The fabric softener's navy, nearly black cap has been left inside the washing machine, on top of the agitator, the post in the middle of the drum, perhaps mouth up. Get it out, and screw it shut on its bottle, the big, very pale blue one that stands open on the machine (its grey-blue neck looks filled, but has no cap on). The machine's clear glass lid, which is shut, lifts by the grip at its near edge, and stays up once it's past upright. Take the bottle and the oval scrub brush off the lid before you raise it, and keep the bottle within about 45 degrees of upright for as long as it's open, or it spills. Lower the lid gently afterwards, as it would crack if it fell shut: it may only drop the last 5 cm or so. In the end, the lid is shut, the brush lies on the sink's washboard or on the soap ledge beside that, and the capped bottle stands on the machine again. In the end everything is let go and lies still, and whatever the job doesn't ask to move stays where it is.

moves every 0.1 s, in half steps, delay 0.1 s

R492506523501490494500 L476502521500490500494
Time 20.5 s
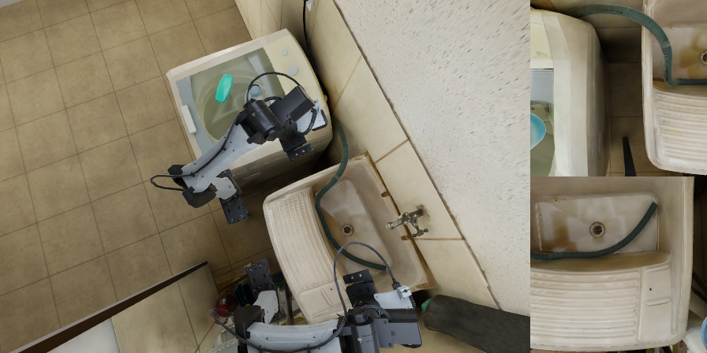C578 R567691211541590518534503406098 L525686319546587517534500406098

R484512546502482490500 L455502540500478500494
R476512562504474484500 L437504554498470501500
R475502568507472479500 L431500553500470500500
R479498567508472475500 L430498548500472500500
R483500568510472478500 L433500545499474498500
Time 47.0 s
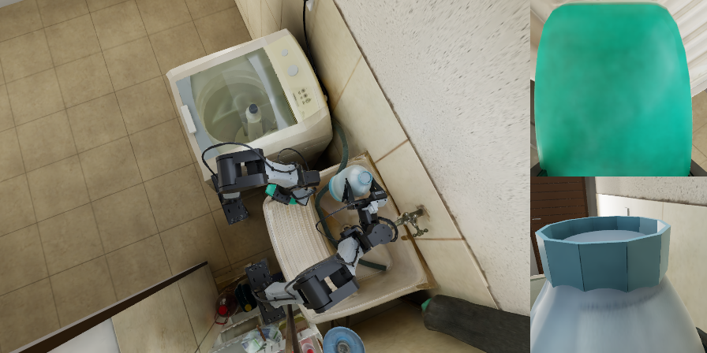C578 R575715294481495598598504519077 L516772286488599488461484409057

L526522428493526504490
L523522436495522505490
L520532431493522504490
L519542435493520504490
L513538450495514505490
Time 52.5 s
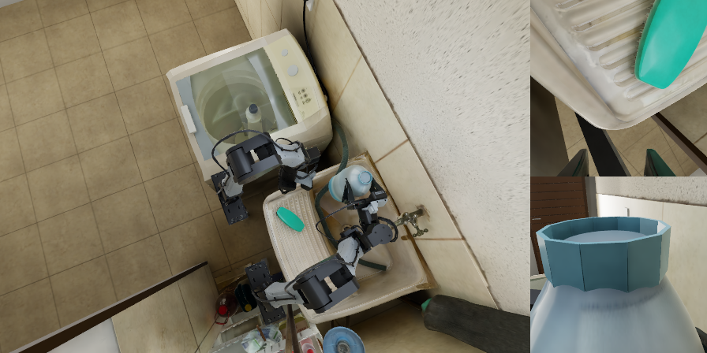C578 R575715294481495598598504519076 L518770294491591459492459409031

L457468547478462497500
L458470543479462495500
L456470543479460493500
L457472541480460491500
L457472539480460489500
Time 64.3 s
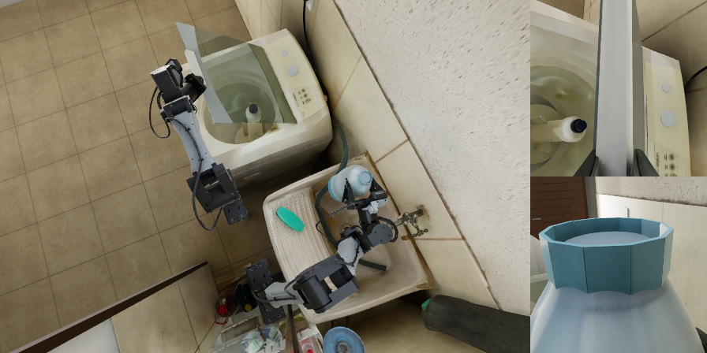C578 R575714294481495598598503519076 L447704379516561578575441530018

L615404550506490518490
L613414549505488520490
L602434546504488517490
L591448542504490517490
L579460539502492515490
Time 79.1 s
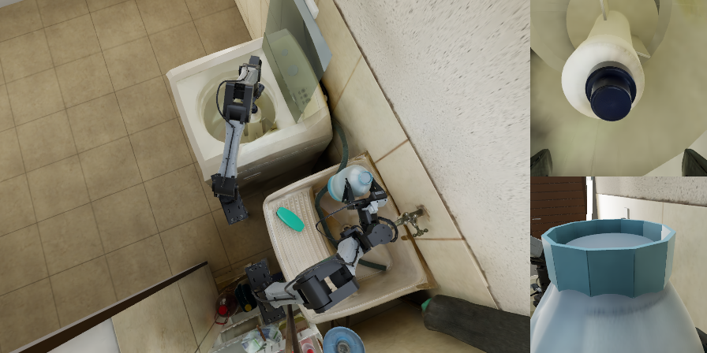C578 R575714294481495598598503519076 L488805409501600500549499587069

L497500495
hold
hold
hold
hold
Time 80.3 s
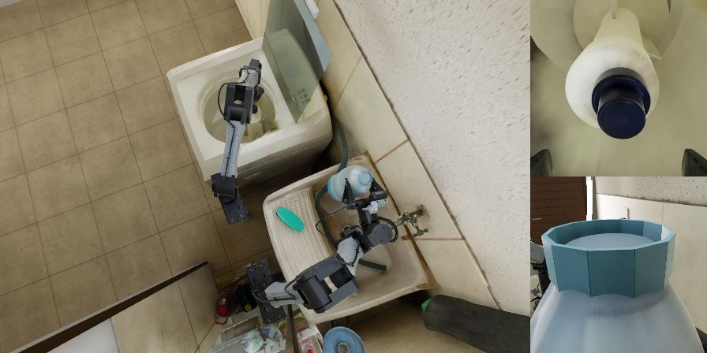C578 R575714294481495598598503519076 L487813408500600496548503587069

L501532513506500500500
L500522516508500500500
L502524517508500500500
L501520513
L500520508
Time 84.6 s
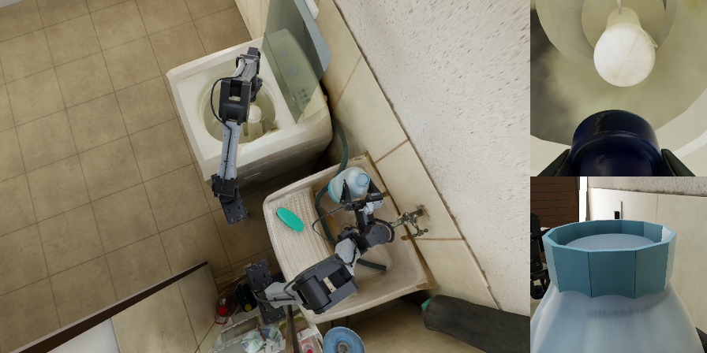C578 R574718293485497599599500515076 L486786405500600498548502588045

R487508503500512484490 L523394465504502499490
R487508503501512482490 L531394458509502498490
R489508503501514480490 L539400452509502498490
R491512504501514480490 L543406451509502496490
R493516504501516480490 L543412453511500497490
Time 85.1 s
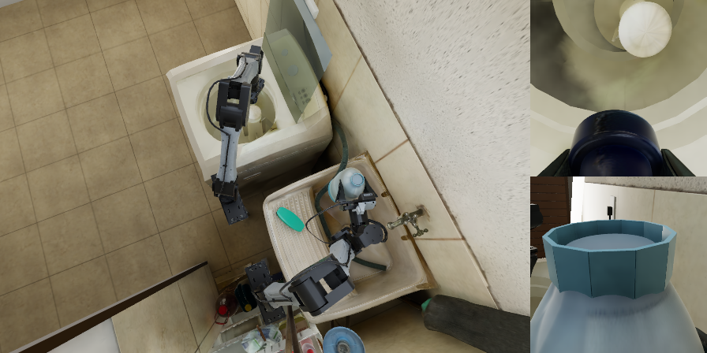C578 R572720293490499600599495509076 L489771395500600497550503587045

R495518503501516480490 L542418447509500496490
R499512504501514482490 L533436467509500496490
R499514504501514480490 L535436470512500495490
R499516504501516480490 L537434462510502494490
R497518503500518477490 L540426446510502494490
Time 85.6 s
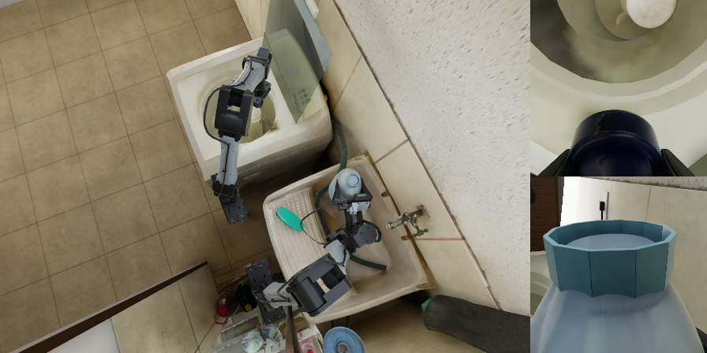C578 R570723293495499600599490504076 L494761385500600499551501586045

R499514504501516480490 L538432464510502494490
R497514503501514480490 L537432460510502492490
R495510505502514478490 L535436453508502494490
R491510504503512474490 L539434438506504493490
R491502504504510476490 L536440455506504493490
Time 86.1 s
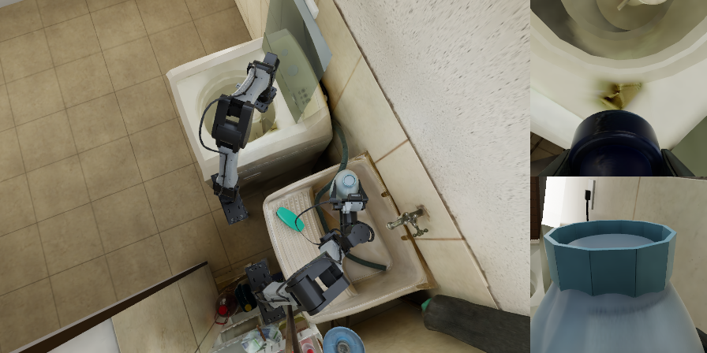C578 R569727293504502600599484496076 L500752375501600503554497584045

R495494503505506481490 L537438454506504493490
R498490501504502483490 L537440445506504493490
R498488501506500485490 L539438429504506493490
R496488501506500485490 L535444445504506493490
R494488500505498487490 L534442447504506493490
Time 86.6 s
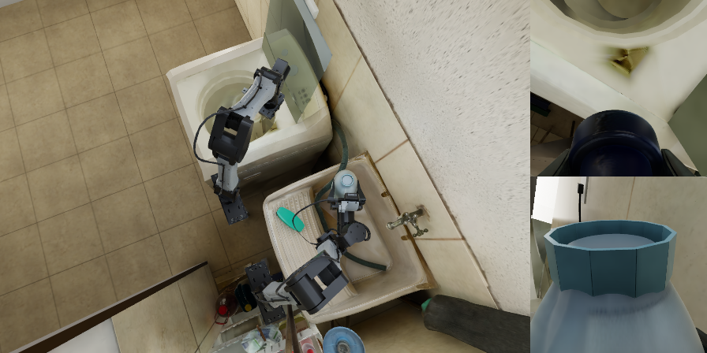C578 R569728293508503600598481493076 L507743365504600506558493581045

R494492500505498489490 L533446442502506492490
R493496502502498492490 L537442429502508492490
R495500503 L531448442502508492490
R496504501 L531446442502508492490
R498504500 L532450438500508492490
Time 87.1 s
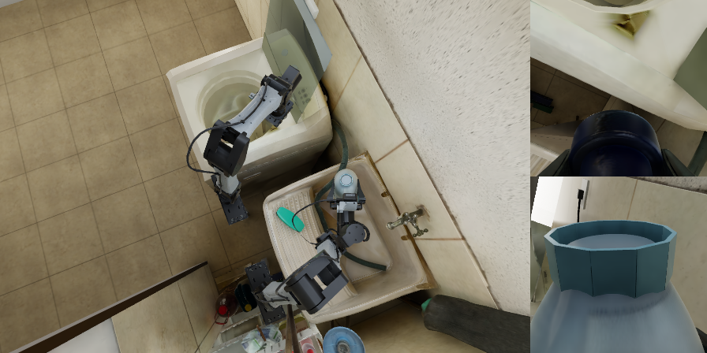C578 R569726294507500600597475493076 L513735355506599508563490577045

R500504500 L540444425500510492490
R500504500 L532452438502510492490
L530452438500510492490
L531452436500510492490
L538448423500512492490
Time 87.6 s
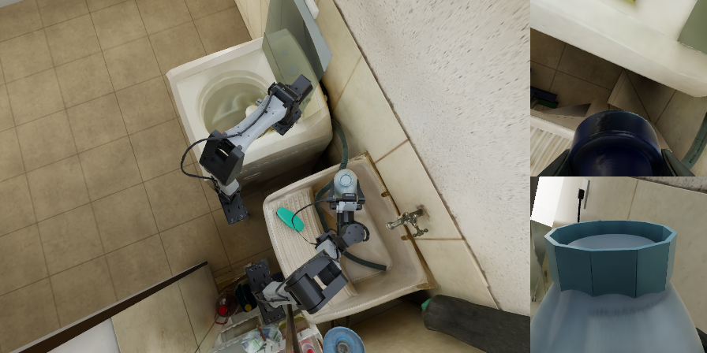C578 R569726294507500600597475493076 L519729344508599508569488572045

L532452438501510490490
L530448439501510490490
L534446440501512488490
L543440428501516486490
L536444441501512486490
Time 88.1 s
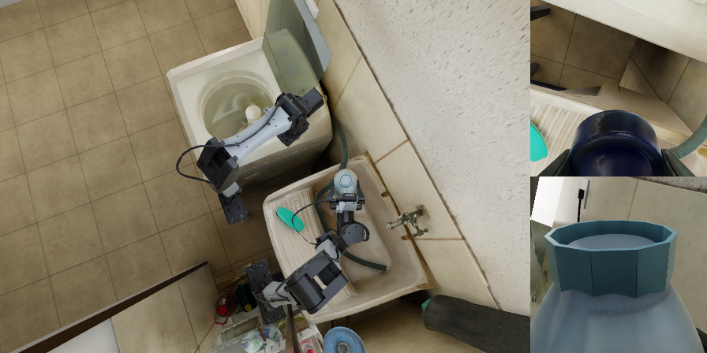C578 R569726294507500600597475493076 L524724332510599507575488565045

L533444442501510486490
L535446437499512487490
L542442424499516487490
L534448439499512487490
L532450440497512487490
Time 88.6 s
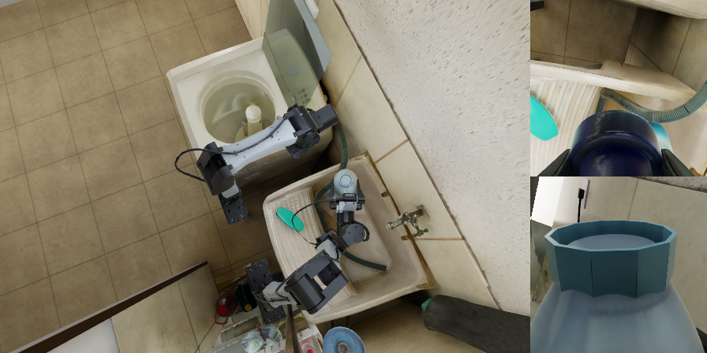C578 R569726294507500600597475493076 L532718319514599506582485555045

L531450434497512487490
L539446421497516487490
L533452436497514487490
L532456440495510488490
L533460434494512490490
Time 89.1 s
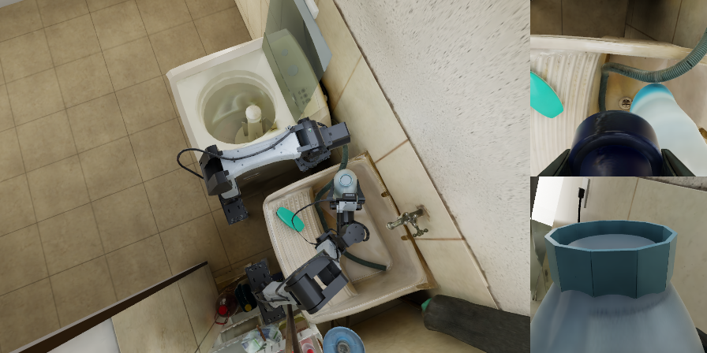C578 R569727294507500600597475493076 L538712308519598505587481546045

L540458425494514490490
L533466434494512490490
L528472447494508492490
L522474454493506494490
L526472455493506494490
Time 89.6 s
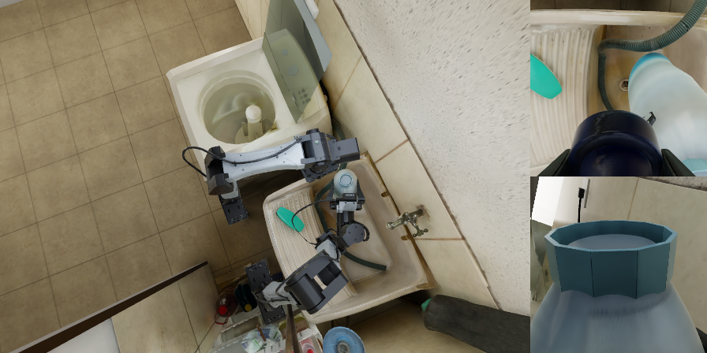C578 R569727294507500600597475493076 L543708297522597503590479539045

L523472456493508494490
L518476463493506494490
L513478466493504494490
L512480470495504495490
L514480470495504495490
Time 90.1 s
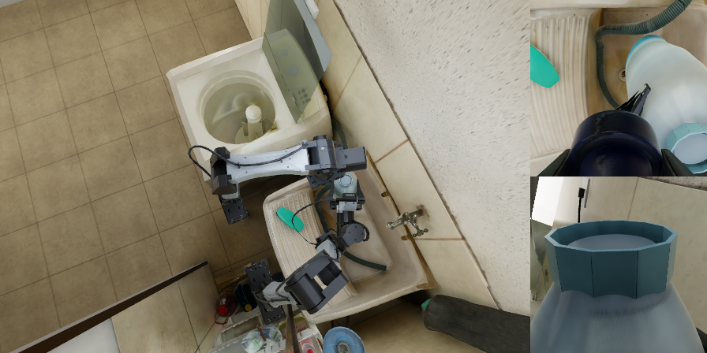C578 R569727294507500600597475493076 L546706292523597501591478536045

L516480471495504495490
L515480473495504495490
L510480478495504495490
L506482483495502495490
L506484485495502495490
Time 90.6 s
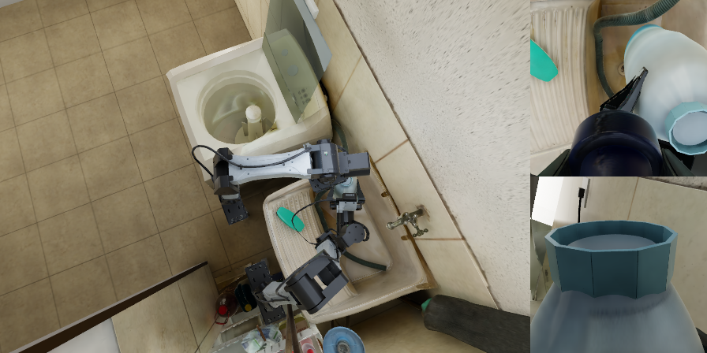C578 R569727294507500600597475493076 L548705289524597500591477534045

L505484487495502495490
L505484487495502495490
L506484485495502495490
L505486487495502497490
L502490490
L501496496
hold
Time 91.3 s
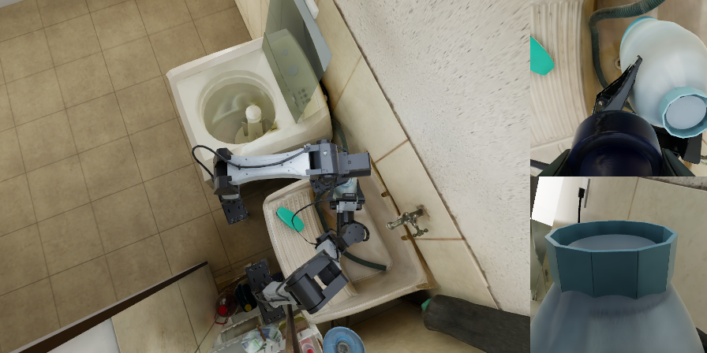C578 R569727294507500600597475493076 L549702287526596498591476533045

hold
hold
hold
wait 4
L525496508
L545494511
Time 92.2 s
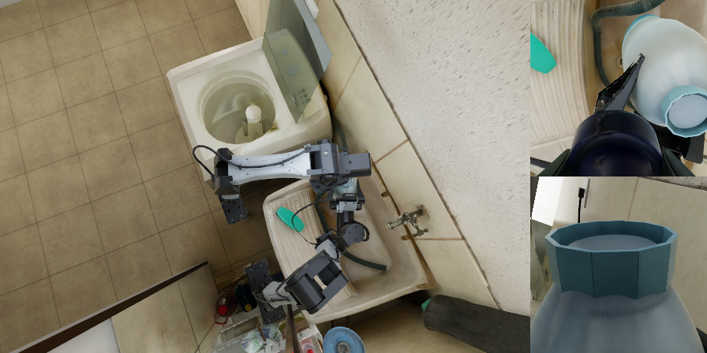C578 R569727294507500600597475493076 L549702287526597498591477533045

L545494511
L538502514
L528504511499502504490
L526500511
L523508508
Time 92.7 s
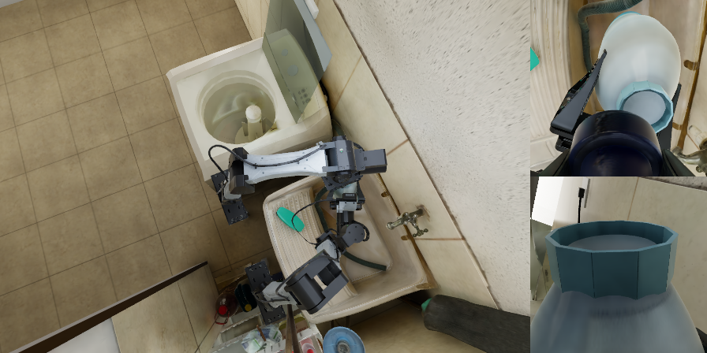C578 R569727294507500600597475493076 L558702289526596498591476534045

L515514506
L511514505
L509510504
L511510505
L513510505
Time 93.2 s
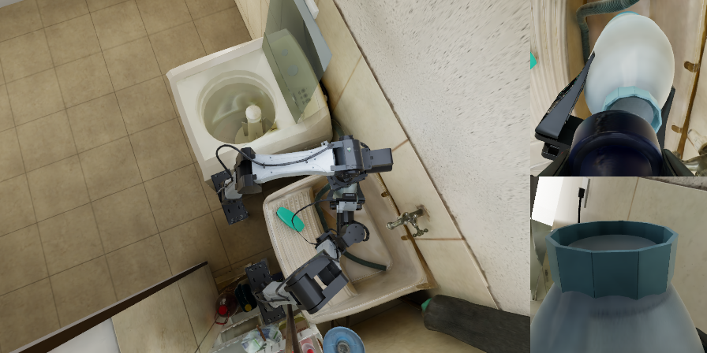C578 R569727294507500600597475493076 L561704289524597497591478534045

L517514506
L519514507
L515514506
L511510505
L507508504
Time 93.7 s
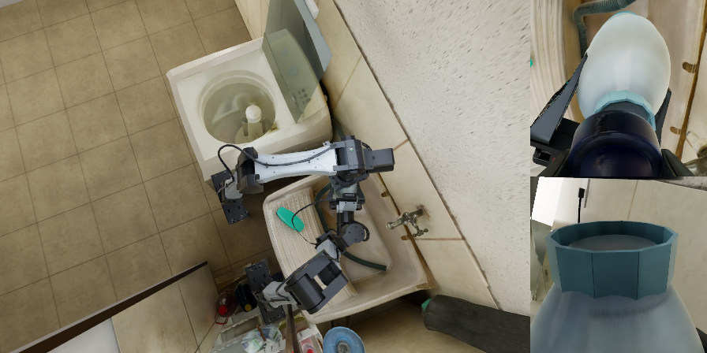C578 R569727294507500600597475493076 L562705289525597497591478534045

L505508503
L505508503
L505508503
L503508503
L501508502
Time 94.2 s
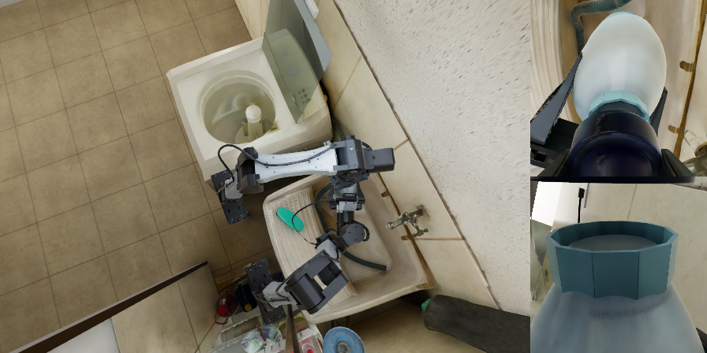C578 R569727294507500600597475493076 L563705290525597497591477534045

L500506500
hold
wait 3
L500504500
L502508500
L504510501
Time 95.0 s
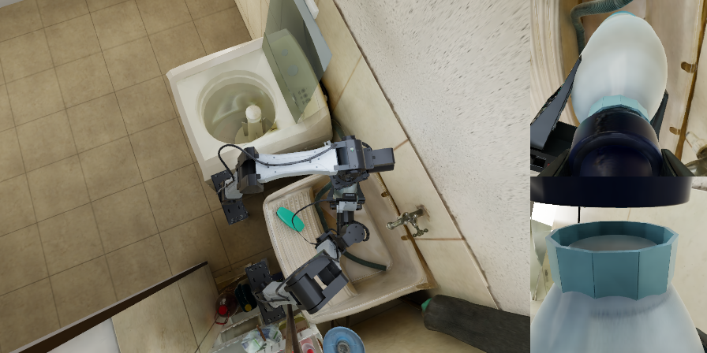C578 R569727294507500600597475493076 L563706290525597497592477533045

L506508501
L506508501
L506510501
L506512501
L504514501
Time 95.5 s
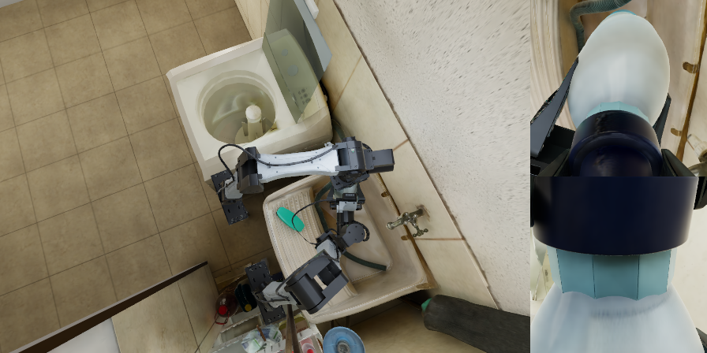C578 R569727294507500600597475493075 L564709290525597496592478533045

L504514501
L504512501
L502510500
R500494500 L504512501
R500490500 L502508500
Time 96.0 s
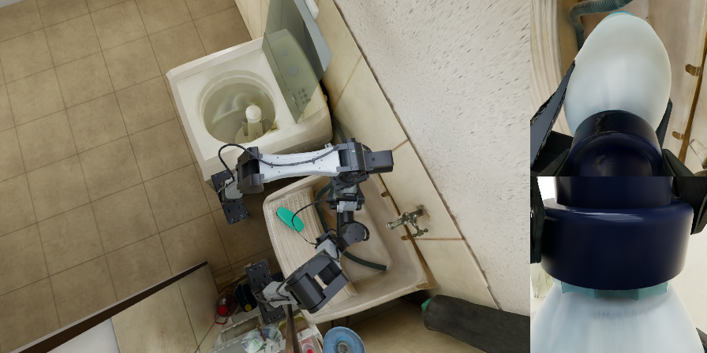C578 R569728294507502600597477493075 L565712290524597496592478533045

R500486500505500495490
R498482500506500493490
R498482501506500493490
R498482500506500493490
R498482501506498493490
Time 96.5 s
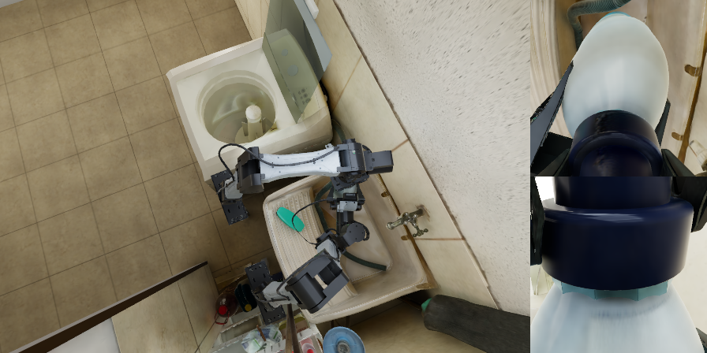C578 R569729294508503600597478493075 L566712290525597496592478533045

R496482501506498493490
R496484501505498495490
R496488499
R496490499 L498506501
R496492501 L498506501
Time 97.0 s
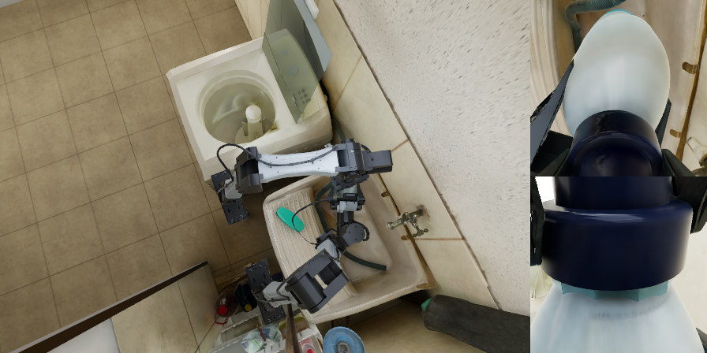C578 R569728294508501600597477492075 L565711290526596496591476533045

R496494501 L498508501
R498494500 L498508501
R498494500 L497508503
R498496501 L497508503
R496496501 L497506503
R498494500 L498506501510528502490
R498494500 L498506501518558501490
R498496500 L498506501525584500490
L497506503529596499490
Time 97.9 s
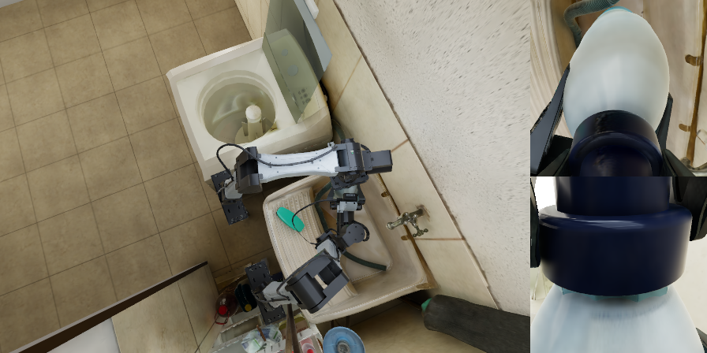C578 R569727294508500600597476492075 L565711289526596496595475519045

L499504504532602498490
L501504504532606498490
R502504500 L501502504532608496490
R502504500 L503502505532608496490
R502504500 L503502505534610496490
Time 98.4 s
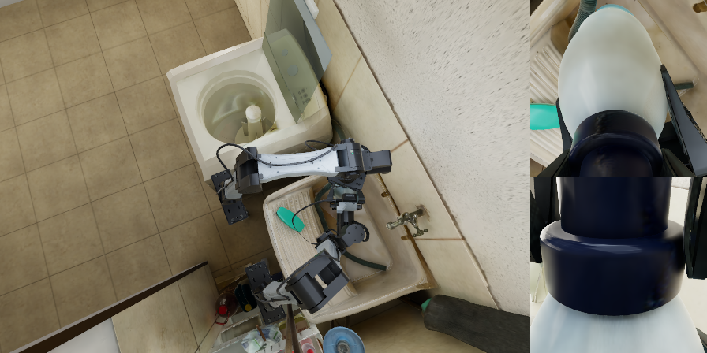C578 R569727294507499600597475493075 L565712289525597495587475457045

R502504500 L503502503532610496490
R502504500 L503502503532610496490
L505500503532610496490
L505500503532610496490
L506500501532612496490
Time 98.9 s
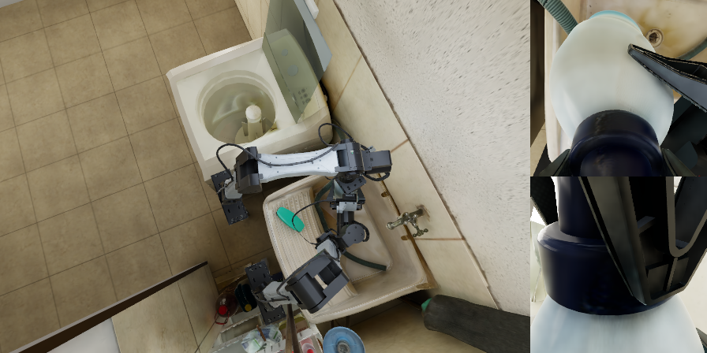C578 R569727294507499600596475493075 L564712289524597496542485411045

L506500501532612496490
L506500501532614496490
L506500501532614496490
L500500500500500500490
R490506499497494505490 L500500500500500500490
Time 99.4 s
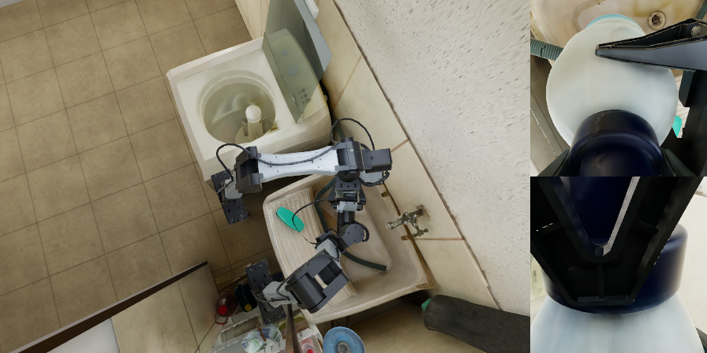C578 R571726294512499599595473488075 L565712290526596495494496400045

R483508502496490507490 L494502500
R492504500497496503490
R496502499 L502496499
L504496499502506499490
L504494499503506497490
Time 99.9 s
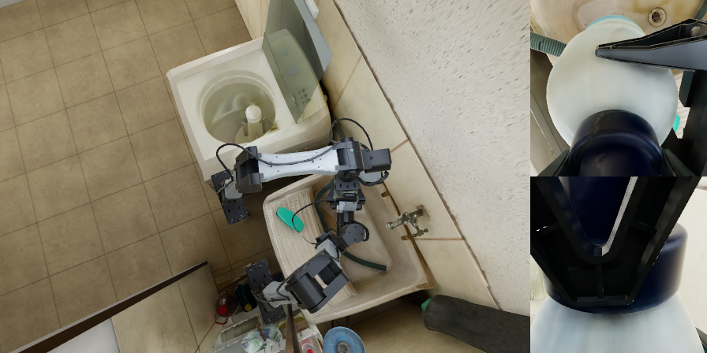C578 R569727294508500600596475492075 L564713290524597495498496400045

L504494499503506497490
L504490499503506497490
L502486499503506497490
L500482500503506497490
L500478500503506497490
L500480500503506497490
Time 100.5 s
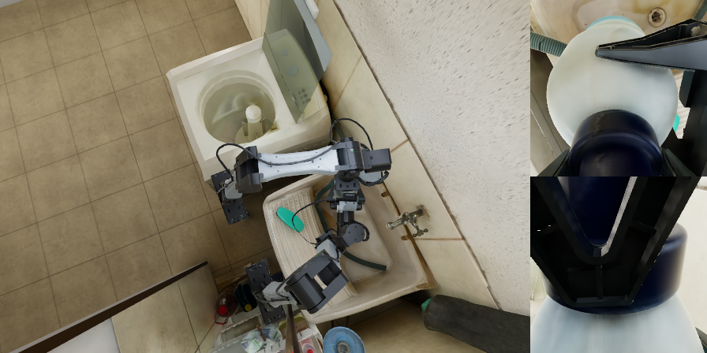C578 R569727294508500600597475492075 L564712290524597495498496400045

R500504500 L500484500502506499490
R500508500 L502486500502506499490
R500508500 L502488500502506499490
R500508500 L502488500502506499490
R500510500 L502490500503506497490
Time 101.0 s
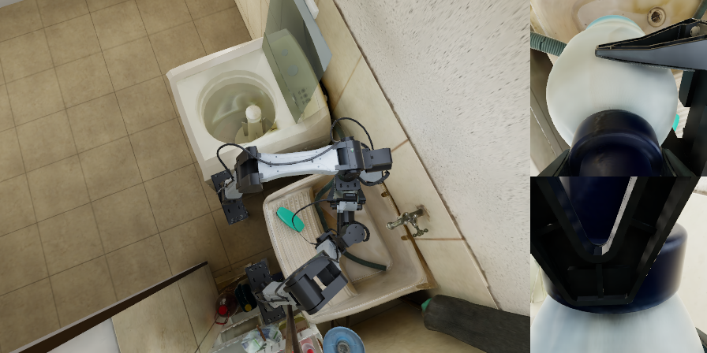C578 R569726294508500600596475492075 L564711290524597495497496400045

R500510500 L502490500503506497490
R500512500 L502492500503506497490
R500512500 L500492500503504497490
R498512500 L500494500
R498512500 L500494500
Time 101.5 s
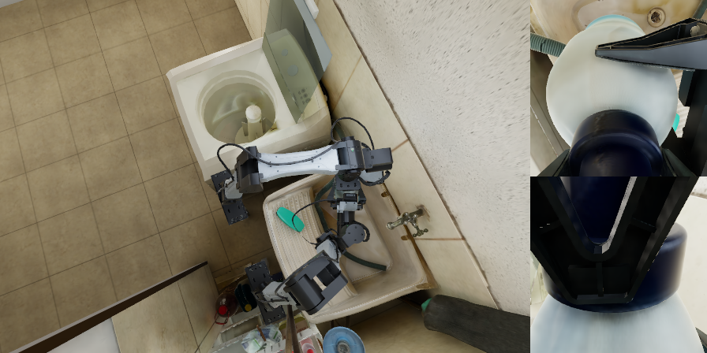C578 R569725294509499600596474491075 L564711290525597495496496400045

R498512500 L500494500
R498512500 L500494500
R498512500 L500494500
R498512500 L500494500
R498512500 L500494500
R498512500 L500494500
R498512500 L500494500
R498512500 L500494500
R498512500 L500496500
R498510500 L500496500
R498510501 L500496500
R498510500 L500496500
R498510500 L500496502
R498510500 L500496500
R498510500 L500496500500502498514
R498510501 L500496500500502498511
R500508500 L500498500496494499507
R515488500504508499490 L503510503489482503500
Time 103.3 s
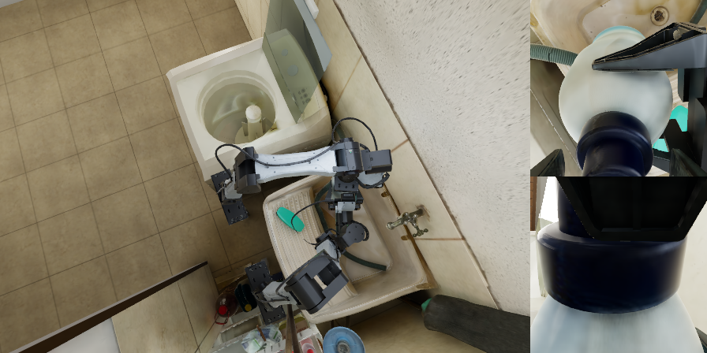C578 R567730293503503600597477497075 L564708290527596498485502401056

R522464502511512490490 L506522501488478507500
R522460502511512488490 L506522500488478507500
R520460503511510488490 L500500502488478507500
R518466502511508490490 L491476502488480507500
R512470503508506494490 L482452499490484506500
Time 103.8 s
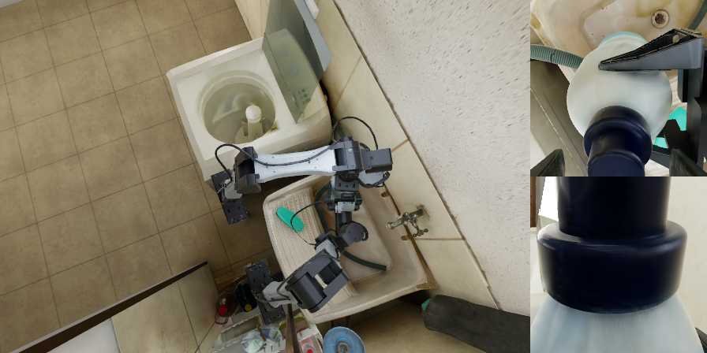C578 R567730293505503600597478496075 L564707290528596498488501401056

R510476502505504495490 L470442497492488506500
R506484501 L468468494478444513500
R502488500 L470498495463400517500
R500490500 L476520496451364523500
R498492500 L483524496445346521500
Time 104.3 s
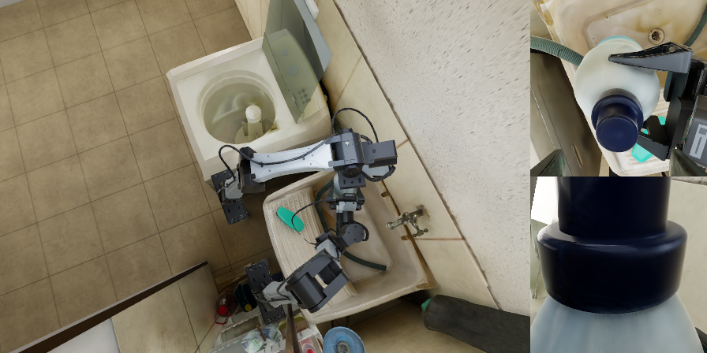C578 R569728294508501600597476493075 L563696290531595498512494401056

R498492500 L474512522458370510500
R498494500 L461496548471398499500
R498496500 L455490555483428496500
L454470560491444485500
L456462561497452481500
